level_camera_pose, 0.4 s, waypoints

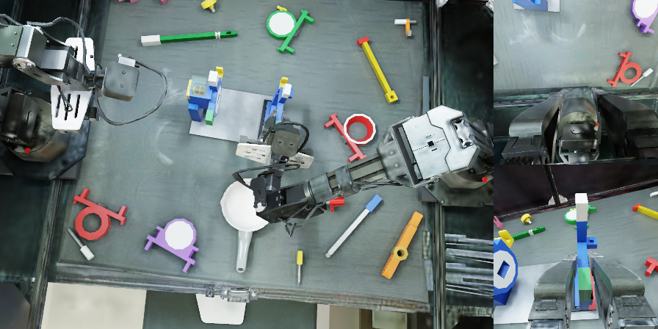R 69 908 319, 13 26 96, 98 14 -17, 12. L -263 768 288, 12 99 -1, -7 0 -100, 32. Camera 1031, 0 97 23, 100 0 0
R517727330513526596598514483012 L434692322512599499493500400032

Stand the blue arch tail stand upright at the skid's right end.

R514727330517527595598502482000 L434692322513599499494500400032
